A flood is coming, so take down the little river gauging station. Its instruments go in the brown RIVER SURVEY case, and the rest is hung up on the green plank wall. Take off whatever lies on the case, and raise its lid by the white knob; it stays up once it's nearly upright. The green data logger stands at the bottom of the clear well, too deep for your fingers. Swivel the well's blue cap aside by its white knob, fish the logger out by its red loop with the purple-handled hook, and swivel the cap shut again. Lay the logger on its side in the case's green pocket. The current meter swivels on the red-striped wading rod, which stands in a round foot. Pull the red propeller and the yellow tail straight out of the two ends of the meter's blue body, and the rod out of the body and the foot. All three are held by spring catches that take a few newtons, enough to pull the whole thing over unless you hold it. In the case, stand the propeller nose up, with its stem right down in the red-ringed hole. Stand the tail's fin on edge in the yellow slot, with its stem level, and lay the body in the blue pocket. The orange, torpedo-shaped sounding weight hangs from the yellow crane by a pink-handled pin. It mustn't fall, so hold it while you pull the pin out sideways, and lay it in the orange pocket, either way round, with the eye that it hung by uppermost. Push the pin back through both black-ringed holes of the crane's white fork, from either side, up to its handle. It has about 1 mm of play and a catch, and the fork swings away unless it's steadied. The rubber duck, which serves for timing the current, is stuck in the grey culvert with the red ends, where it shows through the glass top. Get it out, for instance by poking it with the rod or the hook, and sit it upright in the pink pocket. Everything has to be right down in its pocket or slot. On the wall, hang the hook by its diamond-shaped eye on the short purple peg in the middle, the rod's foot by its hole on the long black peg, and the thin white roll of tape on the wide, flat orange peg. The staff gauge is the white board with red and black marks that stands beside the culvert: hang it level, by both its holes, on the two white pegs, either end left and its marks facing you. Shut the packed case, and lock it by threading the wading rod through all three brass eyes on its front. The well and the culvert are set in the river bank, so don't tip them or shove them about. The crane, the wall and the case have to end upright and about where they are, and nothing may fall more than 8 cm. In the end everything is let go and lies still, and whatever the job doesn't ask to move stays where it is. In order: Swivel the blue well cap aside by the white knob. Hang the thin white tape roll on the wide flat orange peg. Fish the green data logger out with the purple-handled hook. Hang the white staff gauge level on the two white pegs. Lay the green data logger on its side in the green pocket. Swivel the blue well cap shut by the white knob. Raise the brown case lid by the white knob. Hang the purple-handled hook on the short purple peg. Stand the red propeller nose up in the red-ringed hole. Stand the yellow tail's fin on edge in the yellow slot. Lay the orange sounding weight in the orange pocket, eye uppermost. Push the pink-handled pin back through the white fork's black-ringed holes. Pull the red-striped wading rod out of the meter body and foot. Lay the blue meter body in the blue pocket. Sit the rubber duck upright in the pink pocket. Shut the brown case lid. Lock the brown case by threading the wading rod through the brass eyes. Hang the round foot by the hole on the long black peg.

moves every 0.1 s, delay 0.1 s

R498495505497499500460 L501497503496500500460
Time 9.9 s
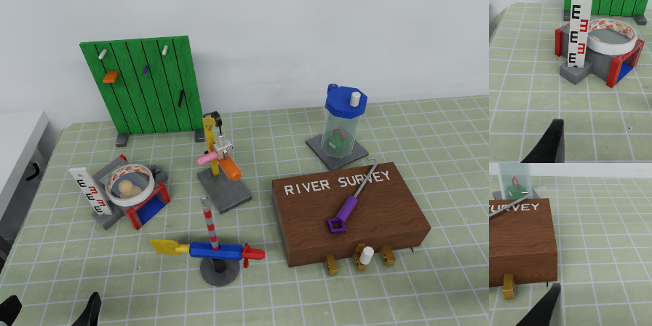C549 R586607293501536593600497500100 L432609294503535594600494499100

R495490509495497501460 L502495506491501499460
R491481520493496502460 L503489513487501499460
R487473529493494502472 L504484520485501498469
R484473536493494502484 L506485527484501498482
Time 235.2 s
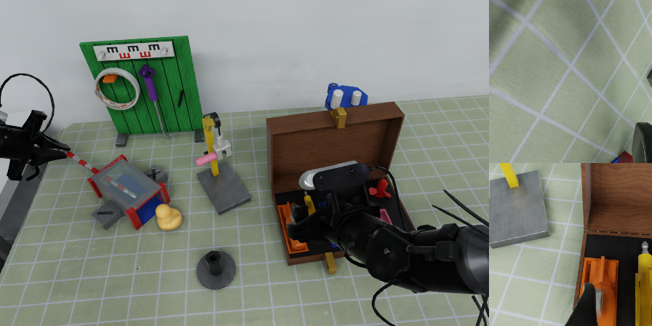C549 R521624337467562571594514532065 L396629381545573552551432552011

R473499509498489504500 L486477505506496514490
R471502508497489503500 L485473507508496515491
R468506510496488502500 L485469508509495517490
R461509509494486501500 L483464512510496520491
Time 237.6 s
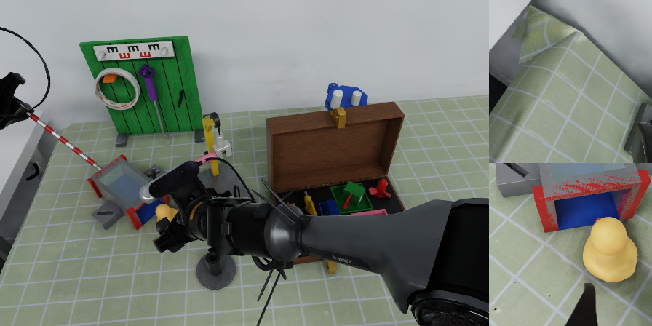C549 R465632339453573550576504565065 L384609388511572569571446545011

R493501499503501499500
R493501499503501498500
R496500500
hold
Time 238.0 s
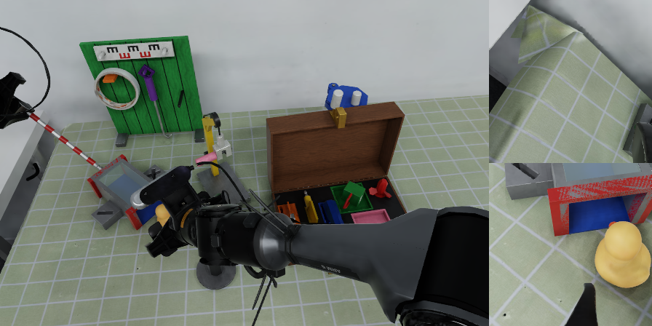C549 R463633338454572552576502565065 L384609388511572569571446545011

hold
R501500502
hold
hold
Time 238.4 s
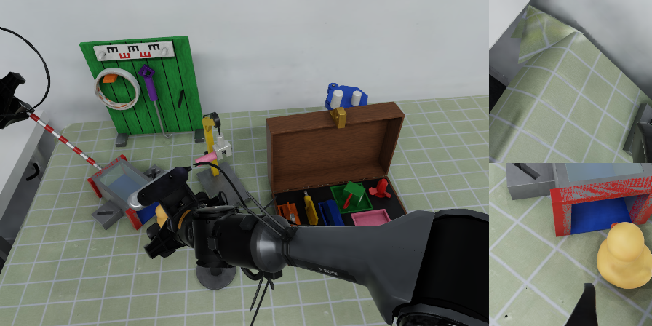C549 R462633338455572553576501565065 L384609388511572569571446545011

hold
hold
hold
R496505504
R493511508499500501500
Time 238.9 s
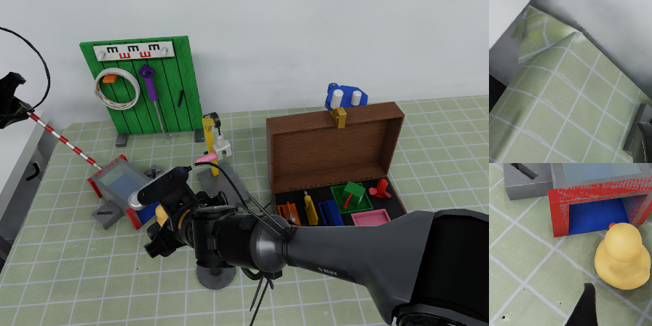C549 R462633338455572553576500565065 L384609388511572569571446545011

R490516512
R490518513
R491515513
R493512511
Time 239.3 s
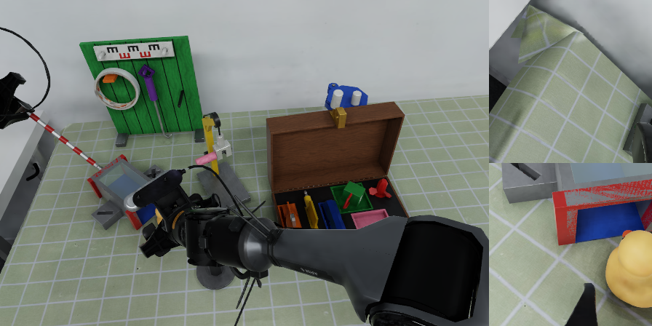C549 R458639341454572553576501565065 L384609388511572569571446545011

R495509510
R496507508
R497506508
R499505506
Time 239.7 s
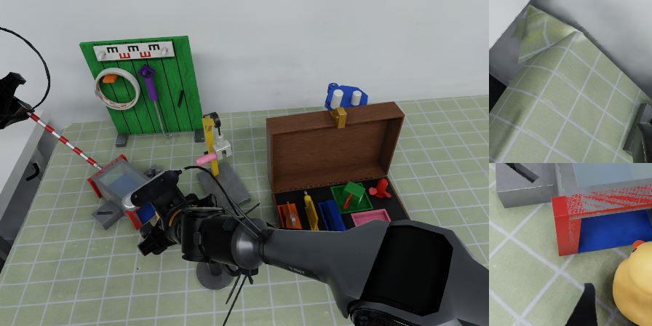C549 R456641343454572552576501565065 L384609388511572569571446545011

R500505506
R499505507
R499506507
R500504506
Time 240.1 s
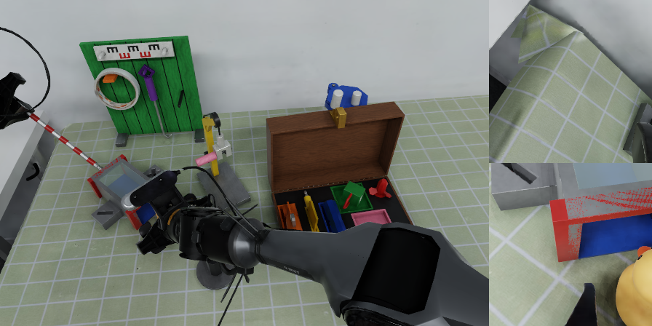C549 R455643345454572552576501565065 L384609388511572569571446545011

R501502504
R502500503
R502500503
R502500503500500500468
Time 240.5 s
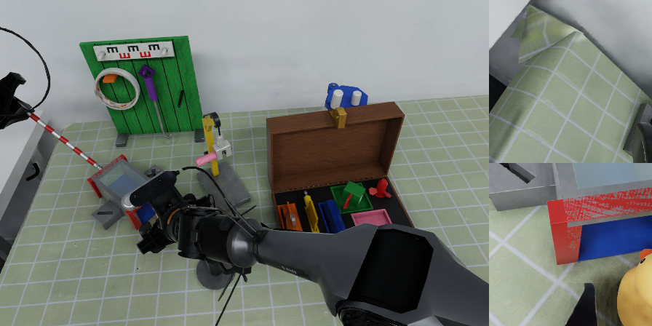C549 R455644345454572552576501565065 L384609388511572569571446545011

R502500502500500500468
R501499501500500500481
hold
hold
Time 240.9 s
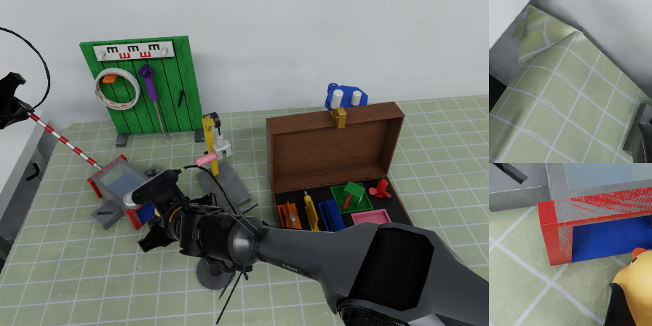C549 R456644346454572552576501565037 L384609388511572569571446545011

hold
R499500500501500501506
R499500500
hold
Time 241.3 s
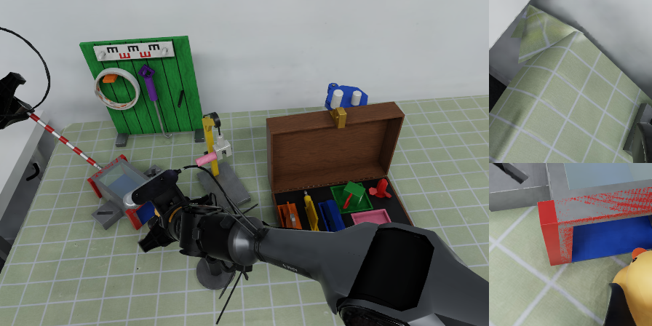C549 R456644346454572553576501565037 L384609388511572569571446545011

hold
R500501498
hold
hold
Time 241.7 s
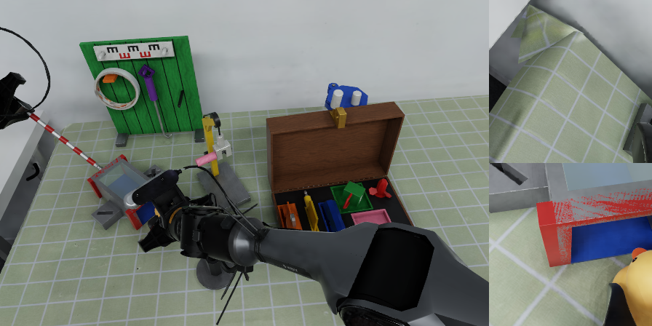C549 R456644346454571553576501565037 L384609388511572569571446545011

hold
hold
hold
R499489499
R499480498
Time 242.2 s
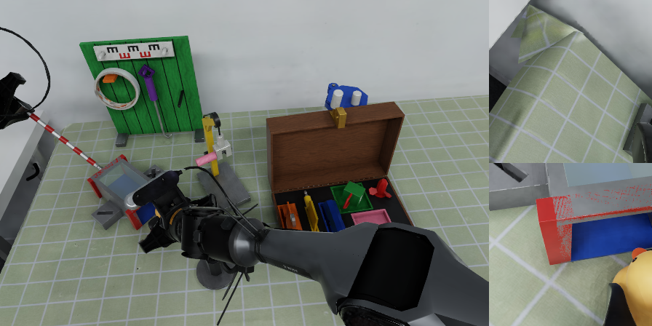C549 R456644346454571553576501565037 L384609388511572569571446545011

R502470500
R506465501
R520471502501499498500
R533480503501497497500
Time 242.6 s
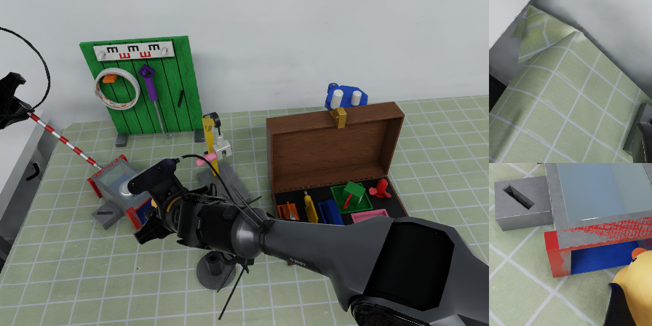C549 R456635346453571553576502565037 L384609388511572569571446545011

R528492503500498497500
R530496504501497498500
R534496502502496498500
R539495501502495499500
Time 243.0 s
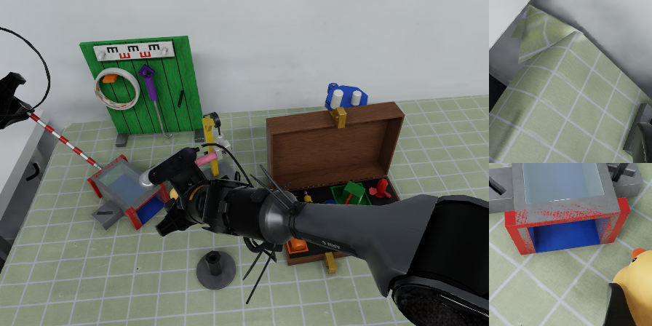C549 R467632346455572552574499567037 L384609388511572569571446545011

R541493503502496500500
R542491505501497501500
R542491504
R528493503501498501500
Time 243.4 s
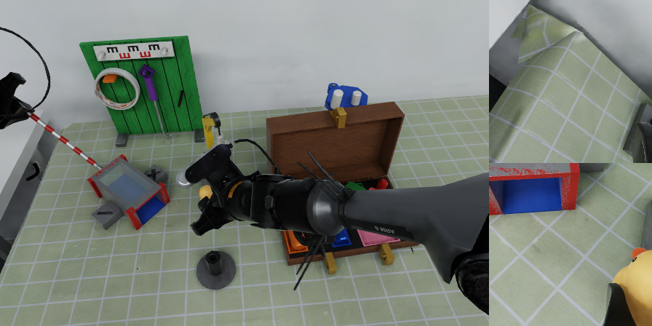C549 R481630346453572550572498570037 L384609388511572569571446545011

R528494504
R533494505
R539494504502499500500
R529495505
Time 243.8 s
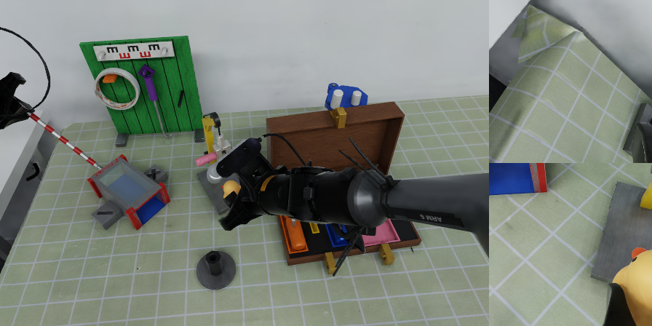C549 R494628347452572550571498570037 L384609388511572569571446545011

R529495505
R533495504501501500500
R539495503
R530496504
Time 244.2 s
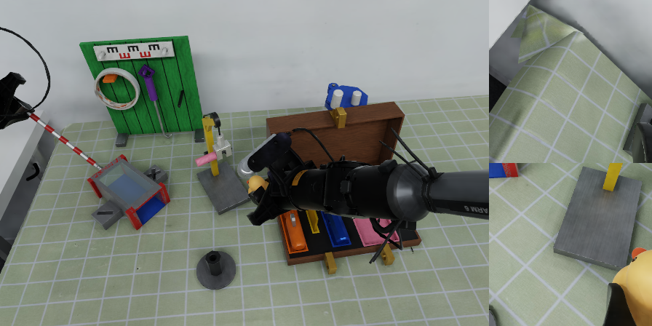C549 R505626348453571552572498569037 L384609388511572569571446545011

R530497503501501500500
R534496501
R540496500500502501500
R530497501
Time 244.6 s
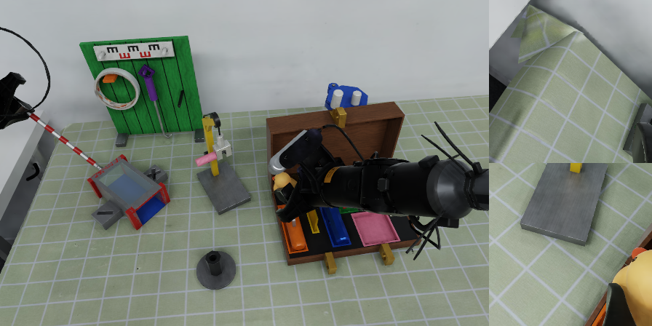C549 R515625348453571552573497569037 L384609388511572569571446545011

R529498499
R533498496500502501500
R540498494500502501500
R530498497
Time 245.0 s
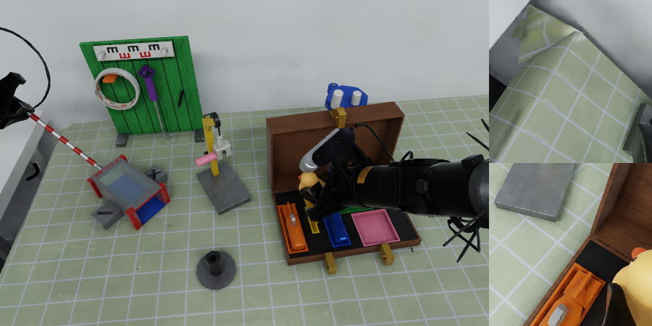C549 R526625347454571553574498567037 L384609388511572569571446545011

R529499494500502500500
R532500490500502500500
R538501487499503501500
R528501491
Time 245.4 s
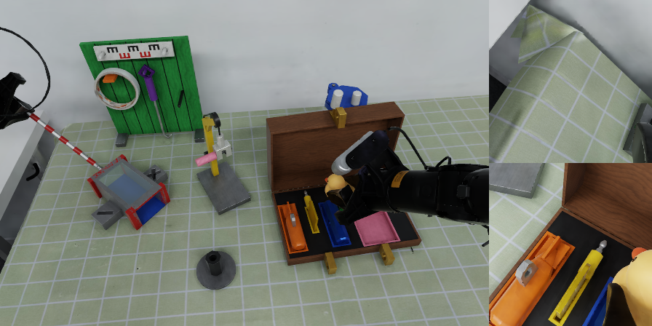C549 R537624344455571554577499564037 L384609388511572569571446545011

R527503489
R526504486499501501500
R528505485499502501500
R519503490
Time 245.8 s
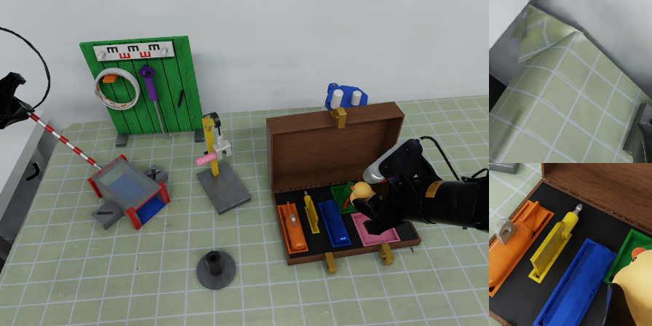C549 R547625339456571554578501562037 L384609388511572569571446545011

R511508494
R506512496
R506514497500500501500
R505515498
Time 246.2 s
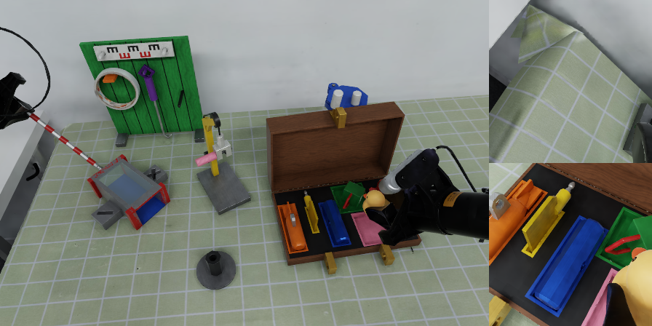C549 R551627337456571555578500562037 L384609388511572569571446545011

R503514499
R502513500
R501513501
R502513501
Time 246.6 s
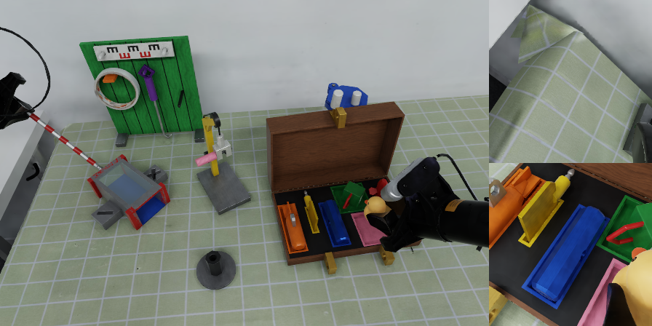C549 R551630336456571555578501562037 L384609388511572569571446545011

R502513501
R502511501499502500500
R501508501
R500506500
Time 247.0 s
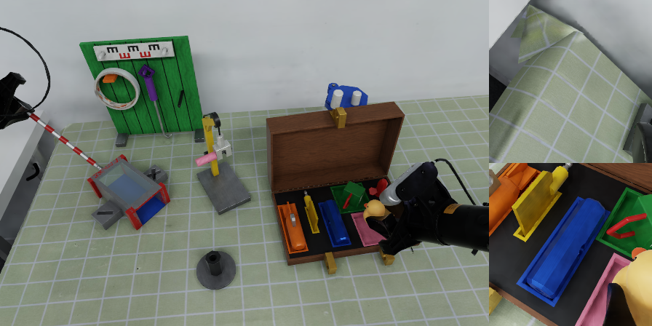C549 R552633336456571555579501562037 L384609388511572569571446545011

R500505500
R500505499
R500505499
R500504500
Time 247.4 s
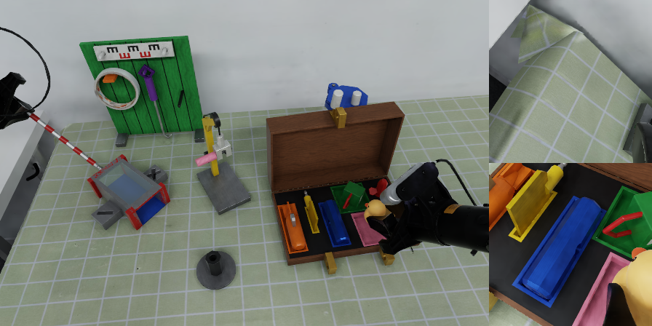C549 R552633336457571555579501561037 L384609388511572569571446545011

R500503500
hold
hold
hold
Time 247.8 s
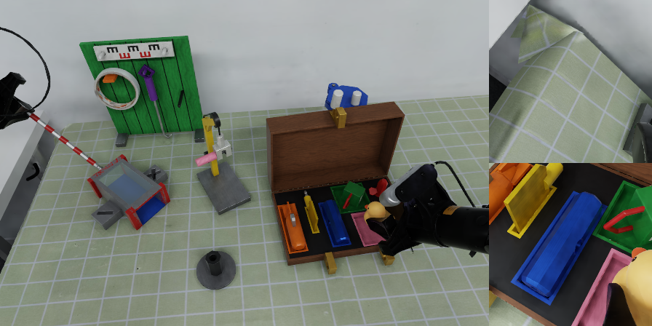C549 R552634336457572555580502560037 L384609388511572569571446545011

hold
R499501500500499499500 L500490495501495499491
R498503500 L501480490503490497491
R498507500 L506471483504485495491
R499511501 L511466479505482494491
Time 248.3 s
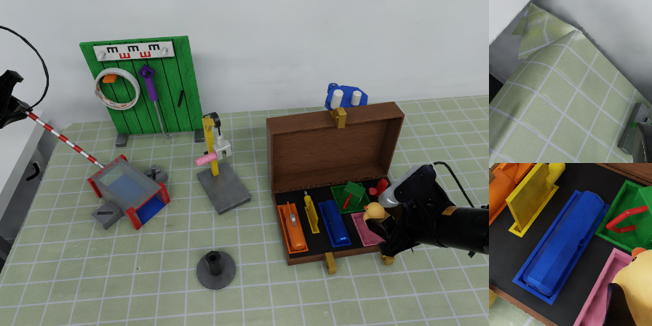C549 R552635336457572554579501561037 L385606386508571570567444549011

R499510501 L511472482504485495491
R499509500 L519481481503487494491
R500508499 L524488478502489493491
R500507499 L529490476502489492490
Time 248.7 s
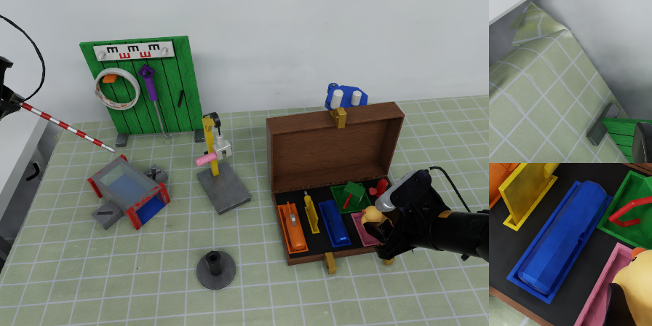C549 R552638336457572554579501561037 L391597379501567574554438556011

R500505500 L531493476502490492491
R500502500 L532495476502490492491
L533498475501491491490
L522500483501494494491
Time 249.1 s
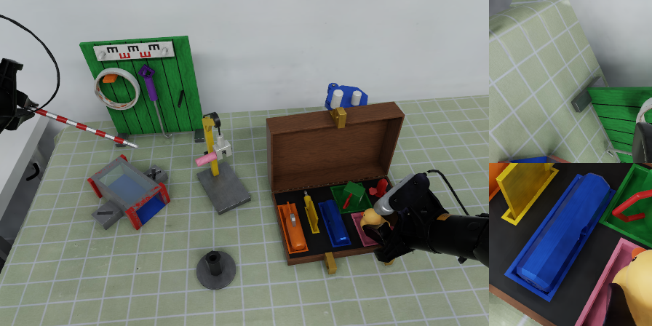C549 R552640336457572554579501561037 L402595371499566575542432560011

L521500481502493494491
L524500478502493493490
L528500474503491491491
L520500482502494493491
